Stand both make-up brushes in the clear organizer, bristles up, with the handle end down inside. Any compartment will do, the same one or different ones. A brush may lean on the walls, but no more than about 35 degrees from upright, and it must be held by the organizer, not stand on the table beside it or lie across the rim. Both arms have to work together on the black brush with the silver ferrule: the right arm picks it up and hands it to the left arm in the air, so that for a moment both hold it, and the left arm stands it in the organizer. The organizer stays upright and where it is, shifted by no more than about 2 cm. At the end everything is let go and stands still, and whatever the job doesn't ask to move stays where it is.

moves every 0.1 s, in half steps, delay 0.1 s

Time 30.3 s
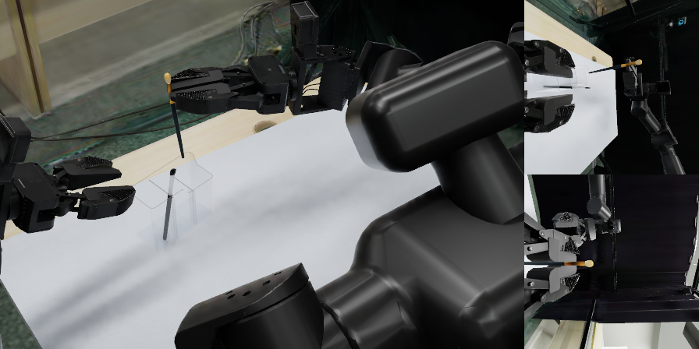C542 R467689503405489471470502595007e603675489 L452708476576533556558505419029e440683363

hold
R498514502
R498528502500500498494
R496556500
R496574500
R498566498
R500560502
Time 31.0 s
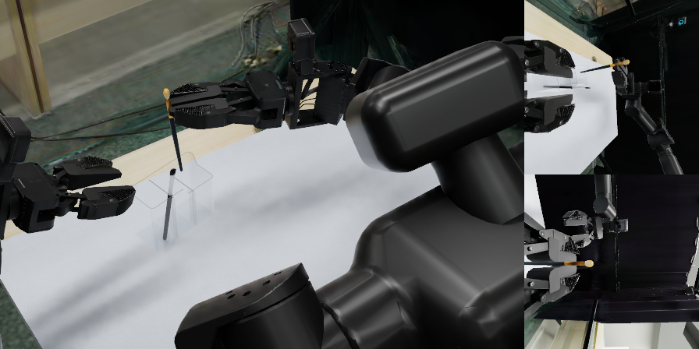C542 R466698503405489471470502595007e599679488 L452708476576533556558505419029e440683363

R498556504
R496558500
R500542502
R500534502
R500530500
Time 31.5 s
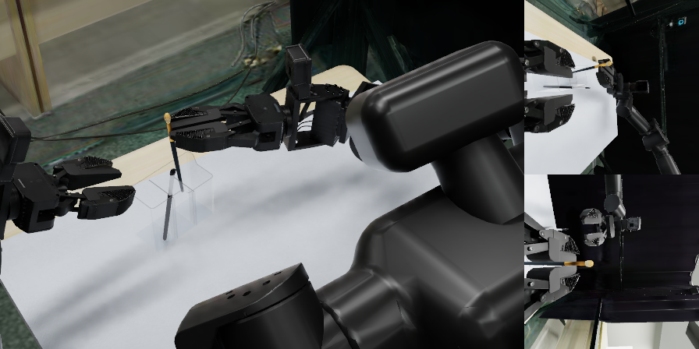C542 R466709504405489471470502595007e594685485 L452708476576533556558505419029e440683363

R498528498
R500524500
R500520500
R500514500
R500514500
